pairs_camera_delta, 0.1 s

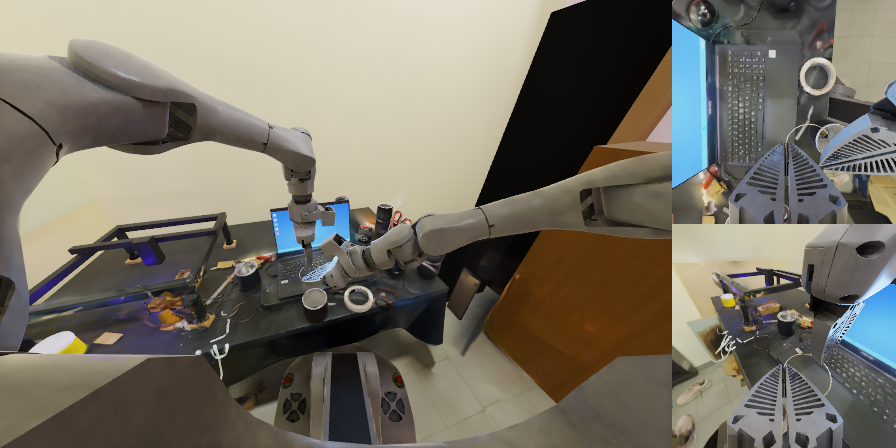R -93 180 620, -73 40 55, 35 -48 81, 3. L -96 137 682, 0 86 51, 30 48 -82, 3. Base. Camera 613, 0 -86 -51

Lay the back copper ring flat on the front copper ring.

R: position x=-1 y=-1 z=-1 grip=-3 | L: position x=+1 y=-1 z=+1 rotation rx=+0.1 ry=+0.0 rz=+0.0 grip=+15 | base forward=+0 left=+0 turn_left=+0.0
